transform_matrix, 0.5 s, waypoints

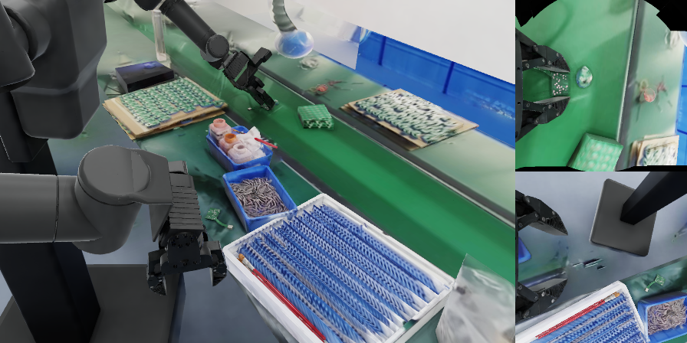R 295 -352 150, -8 30 -95, 96 27 0, 79. L 425 633 13, 45 42 -79, 68 -73 0, 49. Camera 415 -842 736, -1 82 -58, 100 2 1
right matrix: -0.254 0.964 -0.078 0.295 0.918 0.266 0.296 -0.352 0.306 0.003 -0.952 0.150; gripper: 0.079
left matrix: 0.575 0.682 0.452 0.425 0.540 -0.731 0.417 0.633 0.615 0.004 -0.789 0.013; gripper: 0.049

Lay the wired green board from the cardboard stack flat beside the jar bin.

right matrix: -0.254 0.964 -0.077 0.296 0.917 0.265 0.297 -0.352 0.306 0.005 -0.952 0.150; gripper: 0.080
left matrix: 0.577 0.681 0.451 0.425 0.540 -0.732 0.416 0.632 0.613 0.004 -0.790 0.019; gripper: 0.000
